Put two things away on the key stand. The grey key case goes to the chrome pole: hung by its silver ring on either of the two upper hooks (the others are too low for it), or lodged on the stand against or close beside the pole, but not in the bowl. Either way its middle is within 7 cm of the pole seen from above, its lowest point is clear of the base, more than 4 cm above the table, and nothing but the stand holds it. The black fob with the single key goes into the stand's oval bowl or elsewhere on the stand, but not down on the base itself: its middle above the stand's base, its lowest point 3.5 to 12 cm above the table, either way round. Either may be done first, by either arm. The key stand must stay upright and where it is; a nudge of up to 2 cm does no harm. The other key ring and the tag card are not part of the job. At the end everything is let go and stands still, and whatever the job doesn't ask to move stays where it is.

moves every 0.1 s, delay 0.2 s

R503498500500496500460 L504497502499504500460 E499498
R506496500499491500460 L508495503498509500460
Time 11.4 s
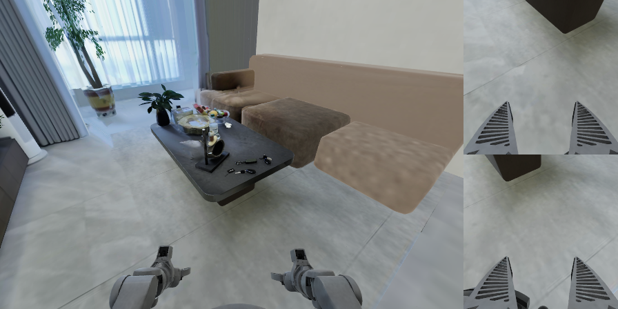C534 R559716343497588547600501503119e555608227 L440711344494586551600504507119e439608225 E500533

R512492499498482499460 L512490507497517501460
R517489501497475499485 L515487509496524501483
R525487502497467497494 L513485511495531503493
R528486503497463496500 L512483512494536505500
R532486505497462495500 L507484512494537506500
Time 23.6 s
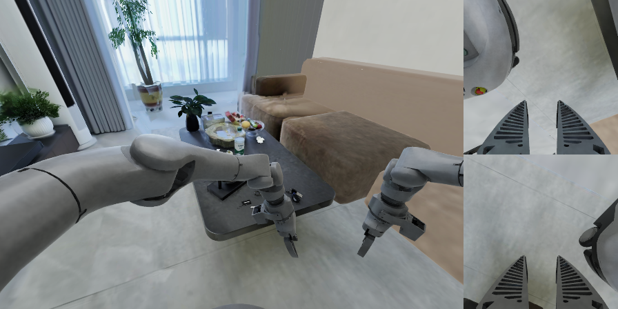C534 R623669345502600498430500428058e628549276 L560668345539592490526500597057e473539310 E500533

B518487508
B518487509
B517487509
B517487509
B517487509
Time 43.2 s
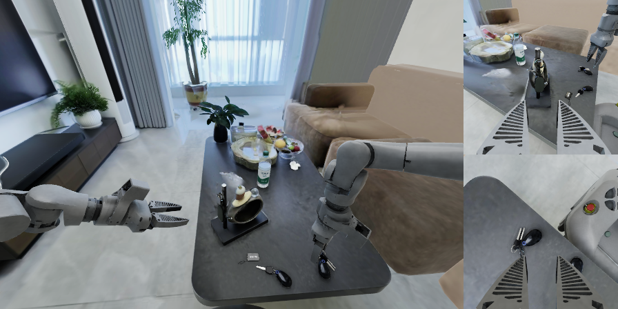C534 R576664336503600498430500429058e619551289 L460629351568559543554499416058e381520256 E500533

hold
hold
hold
hold
hold
hold
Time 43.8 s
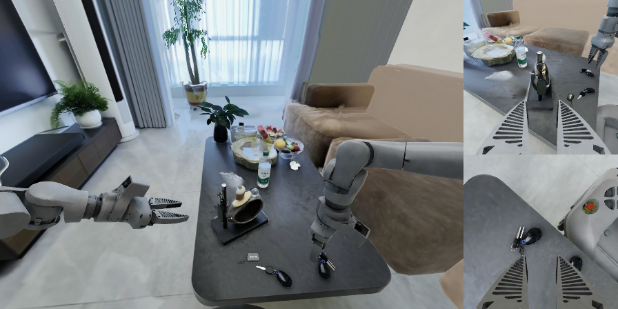C534 R576664336503600497430500429058e619551290 L460628352568558544555500416058e381519256 E500533

hold
R494502499
R489504498
R479509496
R470514493e488499515
R458518491e482500520
R450514502
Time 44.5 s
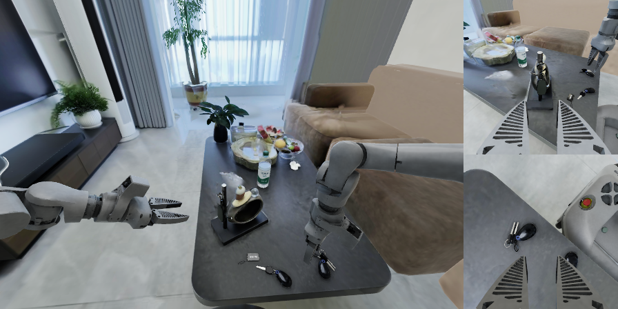C534 R568668332503600495429499429058e615552293 L460628352568558544555500416058e381519256 E500533

R454515499
R461516492
R473513493
R482509494
R493505496e495499504
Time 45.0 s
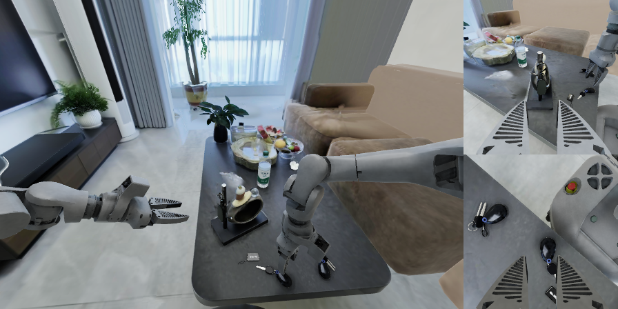C534 R548673331502600498429500429058e606555300 L460628352568558544555500416058e381519256 E500533

R498503497e499497502
R499499503
hold
hold
hold
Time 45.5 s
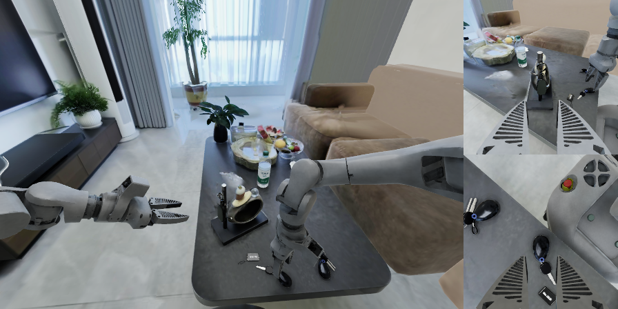C534 R545675329503600497430500429058e604555302 L460628352568558544555500416058e381519256 E500533

R501508501
R501517502
R500524499
R500527497499501500500
R500522496
R501516495
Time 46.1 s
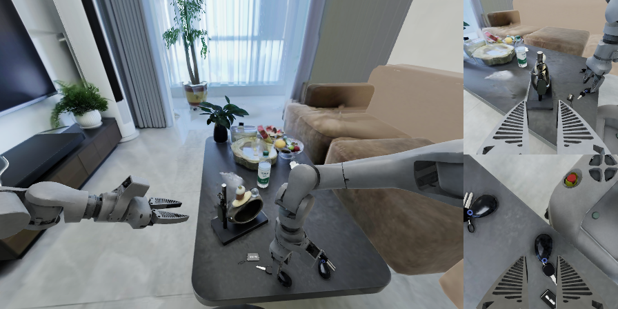C534 R545682331502600498429500429058e602558302 L460628352568558544555500416058e381519256 E500533

R501509496
R501505497
R500503498
R500503497
R501502497
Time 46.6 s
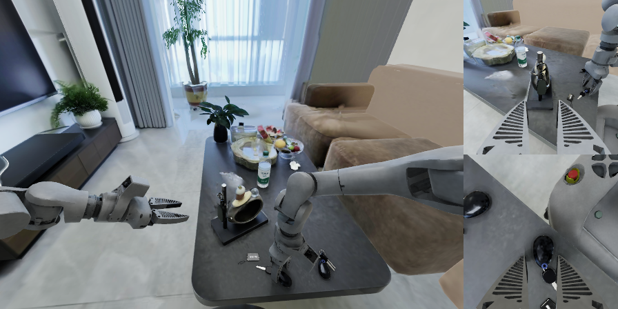C534 R545686331502600497429500430058e601561302 L460628352568558544555500416058e381519256 E500533

R501502497
R501502499
hold
hold
hold
hold
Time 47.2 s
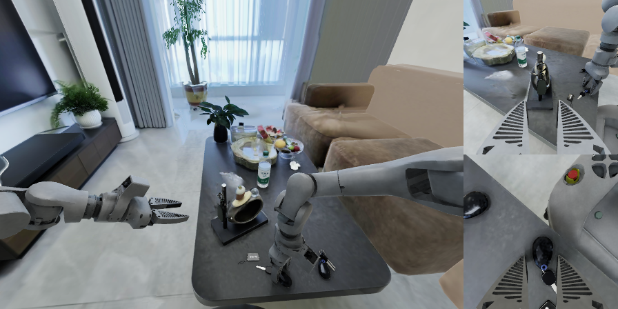C534 R545687330503600497429500430058e601561301 L460628352568558544555500416058e381519256 E500533

R500500500500500500493
R500500500500500500493
R500500500500500500486
R500500500500500500486
R500500500500500500486
R500500500500500500486
R500500500500500500486
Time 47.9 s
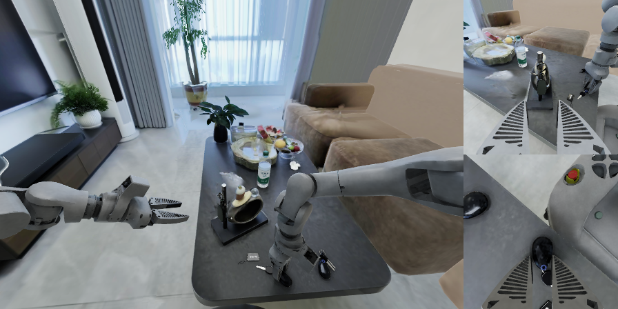C534 R545687330503600497429500430036e601561301 L460628352568558544555500416058e381519256 E500533

R500500500500500500486
R500500500500500500493
R500500500500500500493
R500500500500500500493
hold
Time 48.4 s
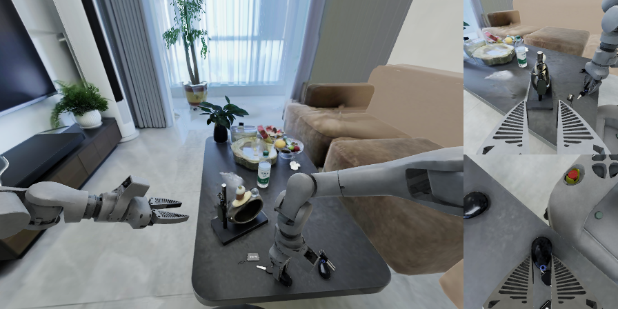C534 R545687330503600497429500430034e601561301 L460628352568558544555500416058e381519256 E500533

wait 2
R500492500
R500485501
R500478505500509499490
R500474508499518499490
R498474515498529498490
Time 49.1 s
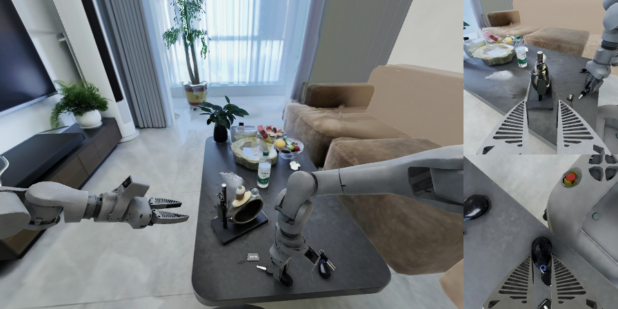C534 R546684329503600496427499431034e601560302 L460628352568558544555500416058e381519256 E500533

R500474518497536497490
R499477520497538498490
R499479519497539499490
R500481519497539499490
R500482518496539499490
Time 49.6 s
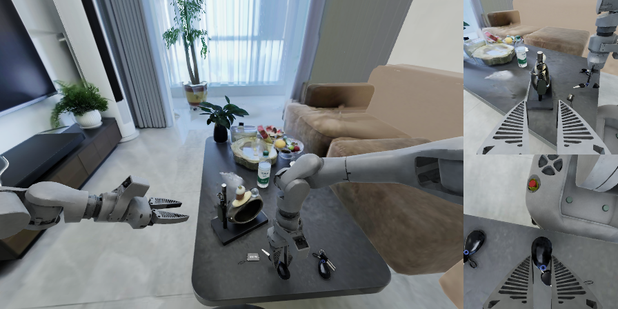C534 R544673332502599487402499481034e603556302 L460628352568558544555500416058e381519256 E500533

R500484518496539501490
R500485518496539501490
R501487515496539502490e513489493
R499489514496539503490e515489491
R500487520498539503490
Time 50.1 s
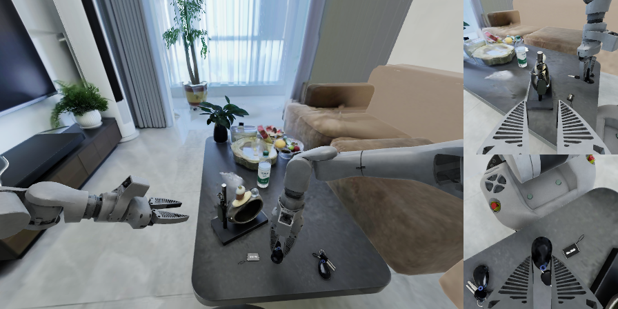C534 R543666339489598481413500549034e608555299 L460628352568558544555500416058e381519256 E500533

R498487520498539504490
R498490517498539505490
R500493515498539505490
R500494514498539505490
R500495515499538505490
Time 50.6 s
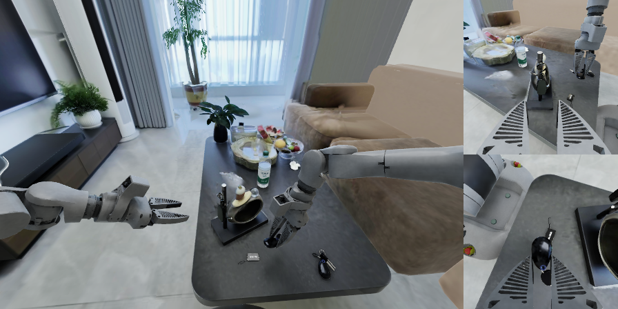C534 R540661347471595490466500594034e615553293 L460628352568558544555500416058e381519256 E500533

R500497514499538505490
R500498513500538505490
R499500513500537504490
R499502511500536504490e500522486
R497504512501534504490e497525487
